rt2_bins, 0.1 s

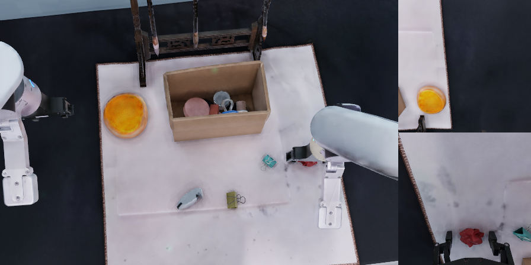R 465 -194 19, 14 -1 -99, 5 100 -1, 59. L 513 297 198, 22 0 -97, -5 100 -1, 44. Camera 170 48 999, 35 -1 -94, -4 -100 0

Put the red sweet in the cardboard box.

0 128 128 128 128 128 128 189 128 128 128 128 128 128 95
